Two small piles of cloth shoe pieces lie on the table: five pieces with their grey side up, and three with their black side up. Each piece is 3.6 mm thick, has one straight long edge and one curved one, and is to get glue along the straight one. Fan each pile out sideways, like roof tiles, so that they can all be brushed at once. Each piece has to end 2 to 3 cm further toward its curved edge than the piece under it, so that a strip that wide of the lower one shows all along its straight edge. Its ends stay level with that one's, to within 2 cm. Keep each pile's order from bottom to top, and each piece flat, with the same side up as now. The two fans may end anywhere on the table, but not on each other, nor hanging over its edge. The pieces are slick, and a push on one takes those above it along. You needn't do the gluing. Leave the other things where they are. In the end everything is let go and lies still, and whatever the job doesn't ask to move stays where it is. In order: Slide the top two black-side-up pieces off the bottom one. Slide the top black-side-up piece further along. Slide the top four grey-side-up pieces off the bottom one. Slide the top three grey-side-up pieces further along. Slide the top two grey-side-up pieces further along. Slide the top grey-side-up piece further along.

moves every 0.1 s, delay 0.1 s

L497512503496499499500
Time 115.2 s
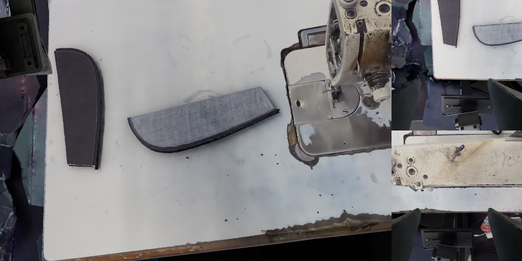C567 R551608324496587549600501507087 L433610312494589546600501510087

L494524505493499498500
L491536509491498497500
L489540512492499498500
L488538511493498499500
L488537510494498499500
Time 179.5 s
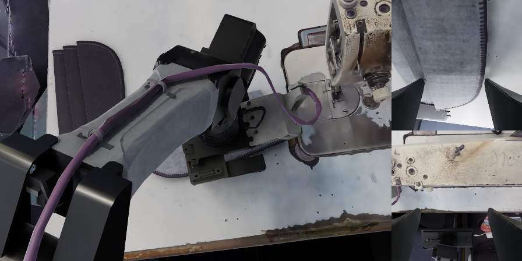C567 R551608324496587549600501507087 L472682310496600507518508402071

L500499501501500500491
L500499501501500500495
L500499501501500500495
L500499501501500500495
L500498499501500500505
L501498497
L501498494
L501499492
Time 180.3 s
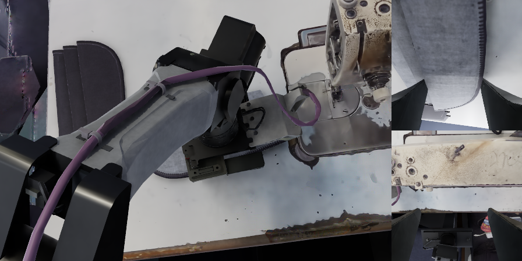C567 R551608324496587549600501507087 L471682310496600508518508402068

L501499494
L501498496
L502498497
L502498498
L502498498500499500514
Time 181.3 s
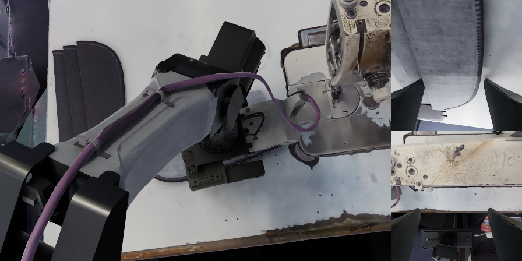C567 R551608324496587549600501507087 L472682308496600507519508402077

L500498501
L500497501502500500500
L500496501503500501500
L500497501
hold
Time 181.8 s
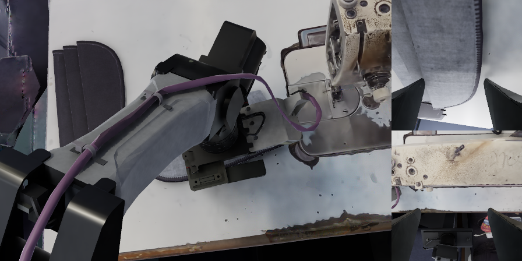C567 R551608324496587549600501507087 L472681308497600509519510402077

L498502500
L498502500
L498502500
L498501501
hold
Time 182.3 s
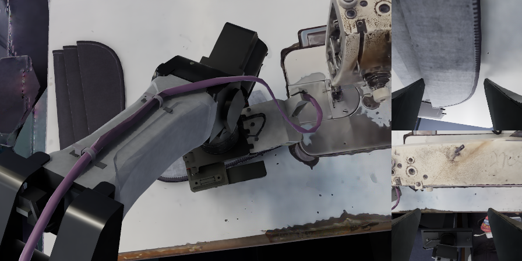C567 R551608324496587549600501507087 L472681308496599510519510402077

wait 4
L500501501
L499501502499501499500
L499502502
L500504501
L501504501
L500504500
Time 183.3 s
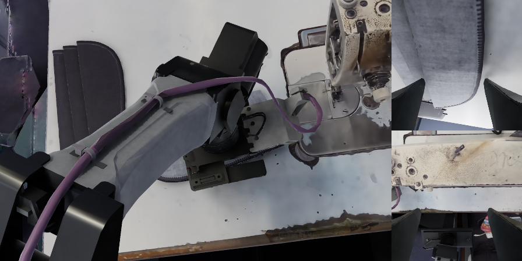C567 R551608324496587549600501507087 L472681309496599511519512402077

L499504499
L499504499
L499504499
L500504499
L500503499
L500503499
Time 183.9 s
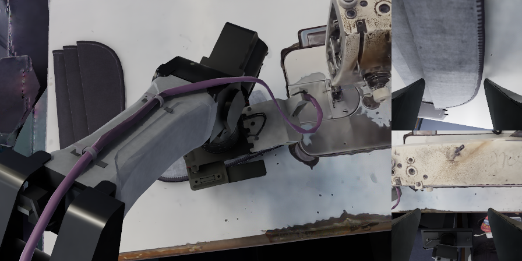C567 R551608324496587549600501507087 L472681309496599510518511402077

hold
hold
hold
hold
hold
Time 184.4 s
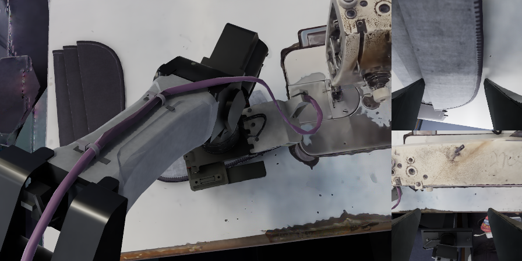C567 R551608324496587549600501507087 L472682309496599510518510402077

hold
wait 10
L500500500499499500485
L500500500500499500485
L500499501500500500492
L500499501500500500495
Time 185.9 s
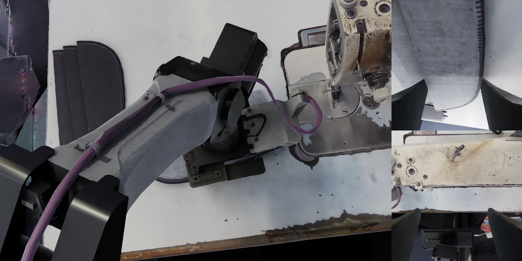C567 R551608324496587549600501507087 L472682309496600509518510402068

L500499501500500500495
L500499501500500500495
L501499499500500500505
L501498497500501501500
L501498497
L501497497501501501500
L501496498
L500496498
L500496498
L500496498
L500496498
L500496498
L499496499
L500496499
L500497499502500500514
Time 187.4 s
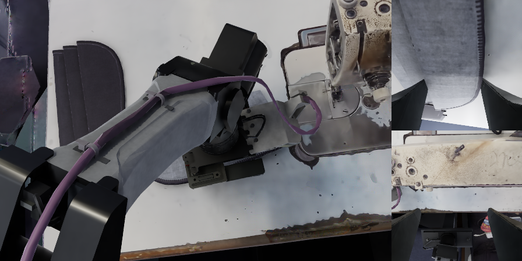C567 R551608324496587549600501507087 L472681308496600509518510402068

L500499499501500500508
hold
hold
hold
hold
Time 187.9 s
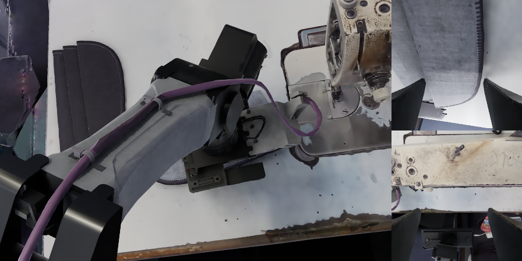C567 R551608324496587549600501507087 L472681308496599510518510402076

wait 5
L500500501500500500486
L500500500500500500486
L500500500500500500493
L500500500500500500495
L500500500500500500495
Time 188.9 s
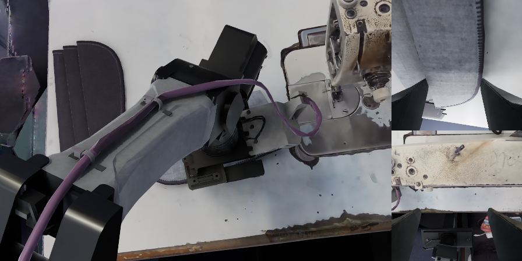C567 R551608324496587549600501507087 L472681308496599510518510402067

L500500500500500500495
L501500498500500500505
L502499496
L503500491500498500500
L503500489
L502500490501497499500
L502499492501497499500
L502499492501497500500
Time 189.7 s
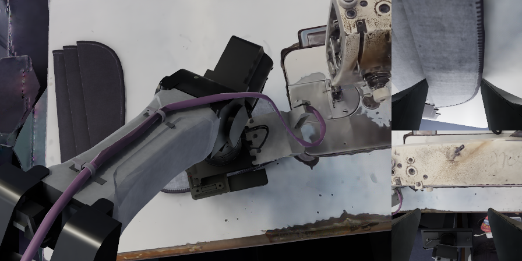C567 R551608324496587549600501507087 L473681304496599510519510402067

L503500492
L501500495
L500500498
hold
L500497500
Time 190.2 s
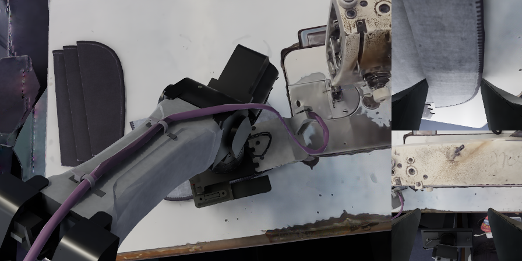C567 R551608324496587549600501507087 L473682302496599510521511403067

L500496500
L500496500
L499497500
L499497500
L499498500
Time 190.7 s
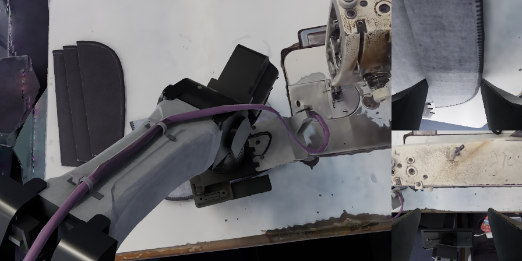C567 R551608324496587549600501507087 L473681302496599511521511403067

L499498500500499500514
L499498500500499500509
L500498500
hold
L500499502
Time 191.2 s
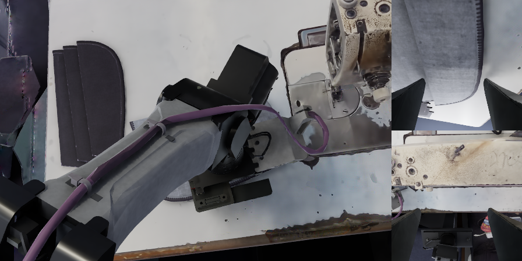C567 R551608324496587549600501507087 L473681302496599510522511403076

L501499502
L501499502
L501499502
L501499502
L501499502
L501499502
L501499502
L501499502
L500499502
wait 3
L501500500500501500486
L500500500500501500486
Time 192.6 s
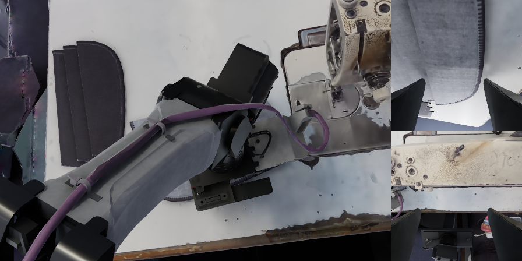C567 R551608324496587549600501507087 L473681302496599511522511403070

L500500500500500500492
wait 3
L500500497
L501499495
L502500491
L502500489
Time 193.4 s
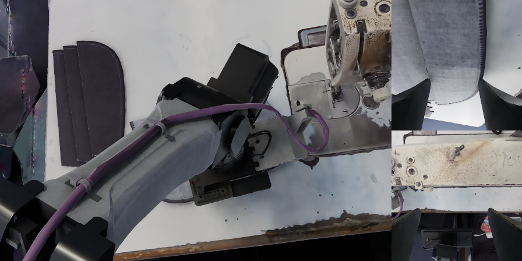C567 R551608324496587549600501507087 L474680302496599511522511403062

L502502486
L499504484
L497507483497499501500
L496508482497499501500
L497508481497499502500
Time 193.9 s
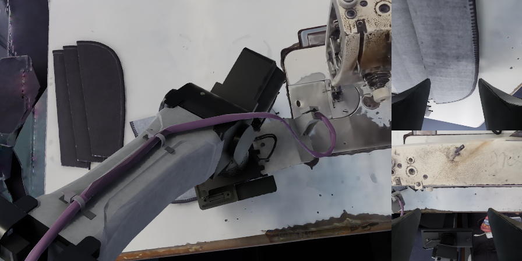C567 R551608324496587549600501507087 L475679300498599513522513403062

L497508483497500502500
L496507486497499501500
L495507487497499502500
L495507488497499502500
L495507488497500502500
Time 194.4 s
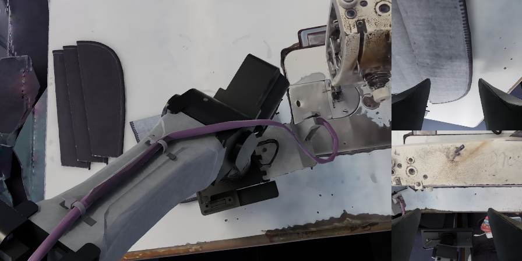C567 R551608324496587549600501507087 L476679299498599512522513403062

L494507488
L496505491
L498502495499500500515
L499501498500500500515
L499500499500500500509
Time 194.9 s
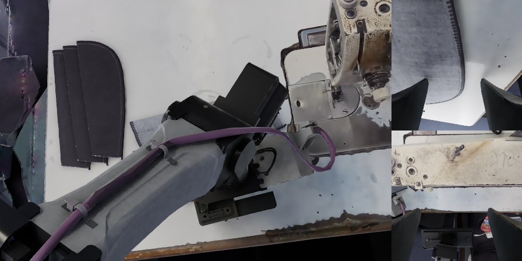C567 R551608324496587549600501507087 L474681296496599510522511403077

hold
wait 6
L500497501
L500493501
L499491508500501500505
L499489516501502499500
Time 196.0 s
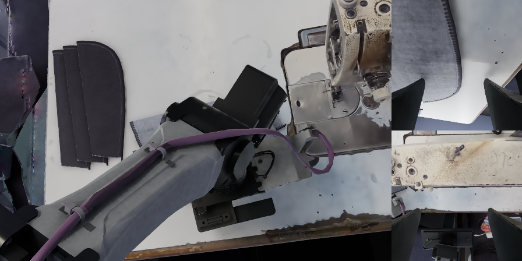C567 R551608324496587549600501507087 L473680294495600508521509403079

L502490518502502498500
L502493522502503498500
L501497521501504499500
L500498521501504499500
L501501517501503499500
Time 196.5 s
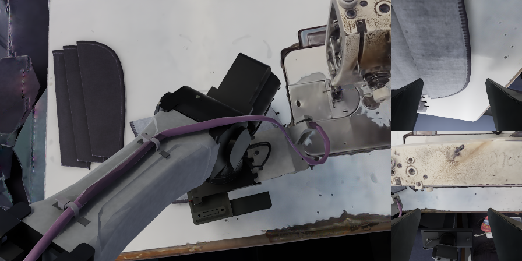C567 R551608324496587549600501507087 L472679298495599509519509402081

L503502515
L504504513
L504507511
L503507510
L501507507
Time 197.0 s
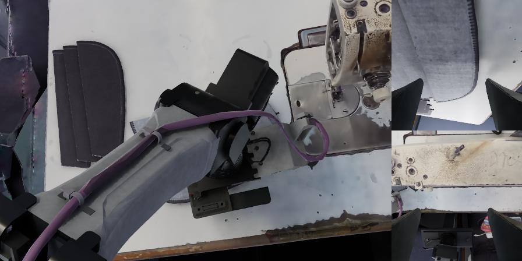C567 R551608324496587549600501507087 L473680301496599511518511402081

L500506505
L500505505
L500505504
L500505504
L500505504
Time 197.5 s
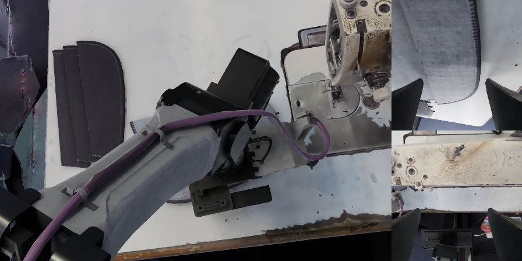C567 R551608324496587549600501507087 L473681301496599511518511402081

L500504503
L501501503
L502500502
L502499502
L502499502
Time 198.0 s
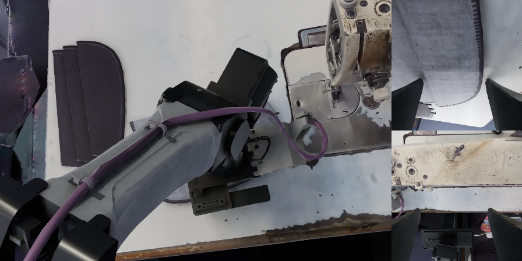C567 R551608324496587549600501507087 L473682301495599510517510402081

L502499502
L502499502
L502499502
L501498502
L501498502
L501498502
hold
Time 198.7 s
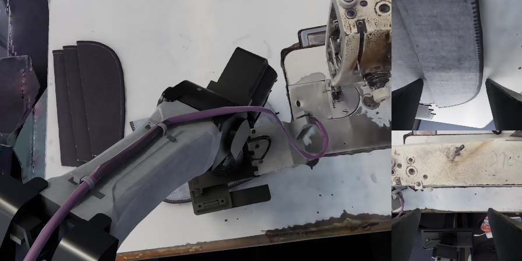C567 R551608324496587549600501507087 L473682302496599510517510402081

hold
hold
hold
L500500500500500500480
L500500500500500500480
L500500500500500500489
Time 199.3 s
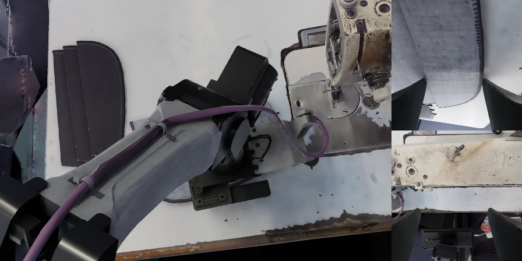C567 R551608324496587549600501507087 L473682302496599510517510402067

L500500500500500500495
L500500500500498500495
L501499501500497500495
L501499500500496500505
L500499499500496500500
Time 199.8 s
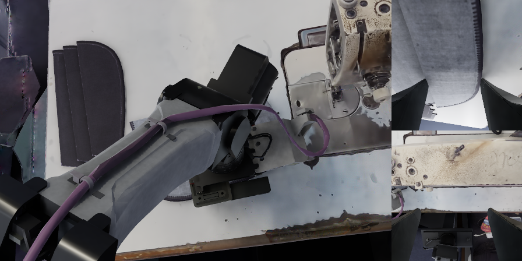C567 R551608324496587549600501507087 L474681303497599511518511402067

L499499498500497501500
L499498498
L499498498
L499498498
L499499498
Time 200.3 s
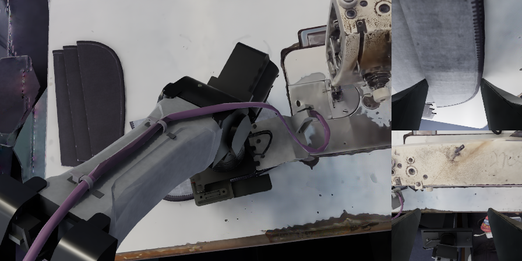C567 R551608324496587549600501507087 L474681302497599510520511403067

L499499498
L499499498
L499499498
L500499499500499501514
L500499500501499501509
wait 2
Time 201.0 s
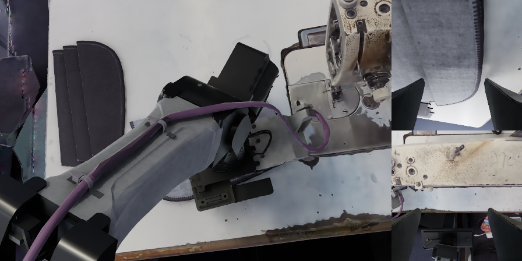C567 R551608324496587549600501507087 L474681302496599510522511403076

hold
hold
hold
hold
hold
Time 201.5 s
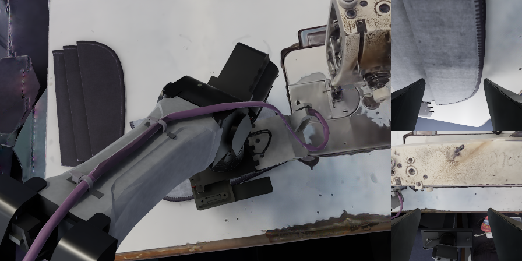C567 R551608324496587549600501507087 L473681302495599510522511403077

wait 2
L497500499500501499504
L493500498499502499500
L493500498
L492501496
L489502495
L487503493
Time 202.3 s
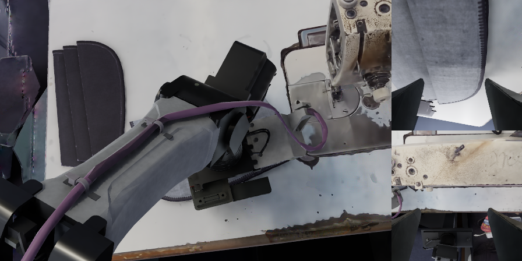C567 R551608324496587549600501507087 L472680303496599512521512403080

L486505492497502500500
L489507491497503500500
L491508492497503500500
L494507492497502500500
L495506493
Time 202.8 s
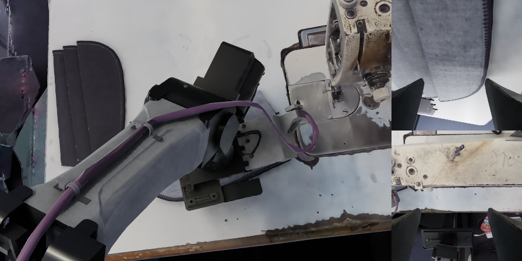C567 R551608324496587549600501507087 L470680303495599511519512403080

L495506493
L495506493
L495506493
L497504494
L498503495
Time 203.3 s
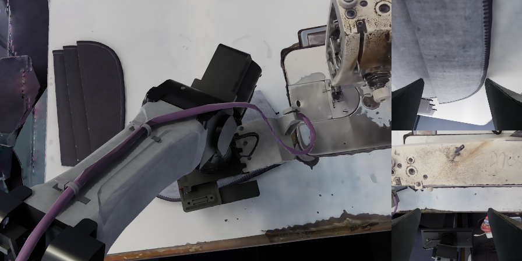C567 R551608324496587549600501507087 L469681302495599510519511402080

L499503496
L499503497
hold
hold
hold
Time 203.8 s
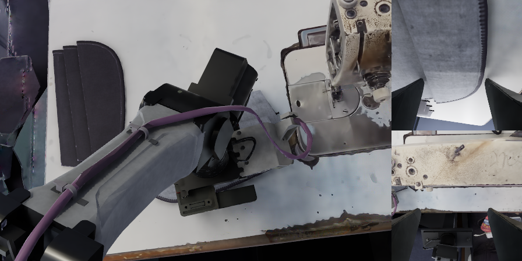C567 R551608324496587549600501507087 L468682301496600509519509402080

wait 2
L501499501501500500481
L501499501501500500481
L501500501500500500490
L500500500500500500494
L501499500500500500494
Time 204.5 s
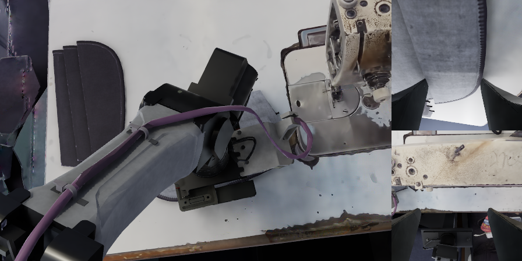C567 R551608324496587549600501507087 L468682301496600509519510402068

L501499501500500500494
L501499501500499500504
hold
L501499501501498500500
L501499501501497500500
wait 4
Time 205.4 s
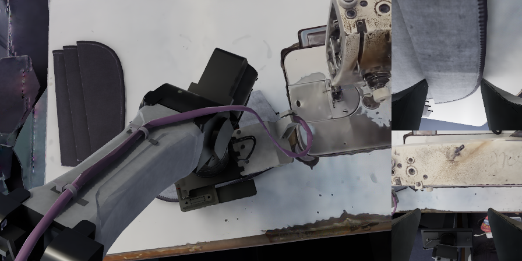C567 R551608324496587549600501507087 L468682301496600509521510403068

hold
L500499502
L500499502
L500499502
L500500502
L501500502
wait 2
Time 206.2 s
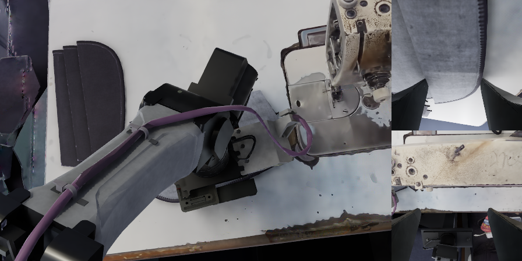C567 R551608324496587549600501507087 L469682301496599509522510403068

hold
hold
hold
L500500500499501500514
L500500500499501500509
hold
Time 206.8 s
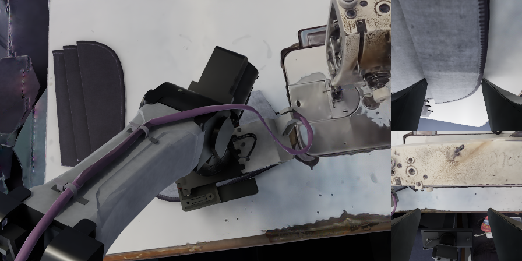C567 R551608324496587549600501507087 L469682301496599510522510403077

hold
hold
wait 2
L502499500
L504497500501500500500
L505497501
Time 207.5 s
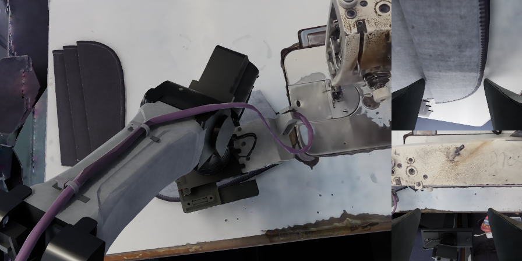C567 R551608324496587549600501507087 L469682302496599509522510403076

L508497501
L509497502
L510498502
L506500500
L504500499
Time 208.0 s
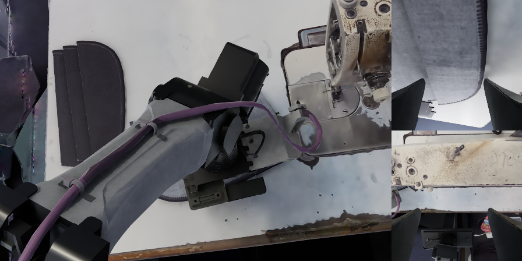C567 R551608324496587549600501507087 L472681302497599510520511403076

L502500499
L502499499
hold
hold
hold
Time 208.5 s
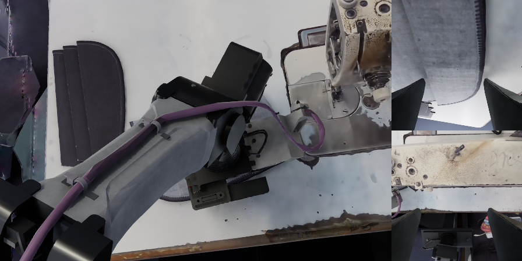C567 R551608324496587549600501507087 L472681302497599510521511403076

hold
hold
hold
L499500500500500500486
L500500500500501500486
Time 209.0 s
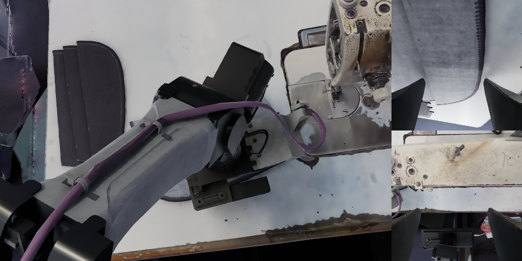C567 R551608324496587549600501507087 L473681302496599510522511403066

L500500500500501500492
hold
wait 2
L500500497
L501500495
L501500491
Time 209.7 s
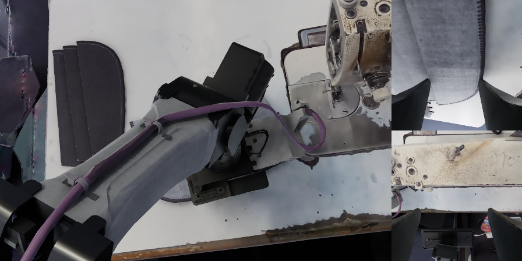C567 R551608324496587549600501507087 L473681302496599510522511403063

L501500488500501500500
L500501486
L498501483499501501500
L496503484
L496504484
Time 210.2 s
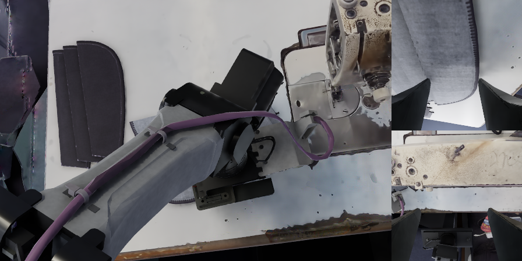C567 R551608324496587549600501507087 L475680300497599511518511402063

L496504484
L496504485
L496503489
L495503491
L495503491
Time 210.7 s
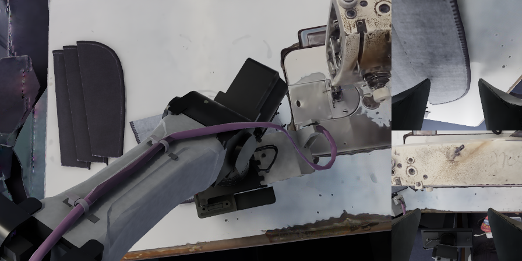C567 R551608324496587549600501507087 L475681298497599510518511402063

L495503491
L495503491
L497502494
L498501497
hold
